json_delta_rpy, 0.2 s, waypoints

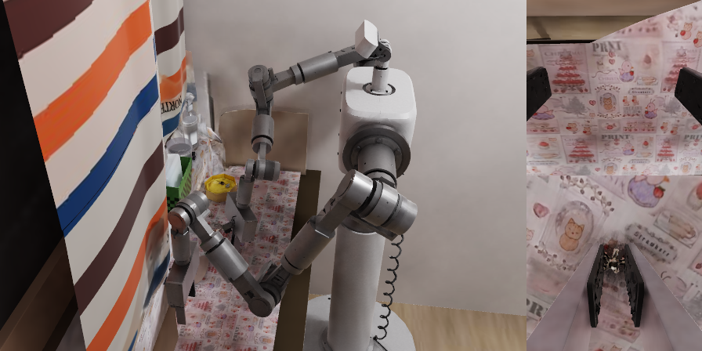R 413 67 16, 16 8 -98, 50 -87 1, 14. L 483 413 96, 2 -1 -100, -1 -100 1, 94. Camera 114 1491 1303, 12 -82 -56, -99 -14 0

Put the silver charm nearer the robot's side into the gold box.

{"right": {"position": {"x": 0.1, "y": 0.2, "z": 12.4}, "grip": 0.00}}
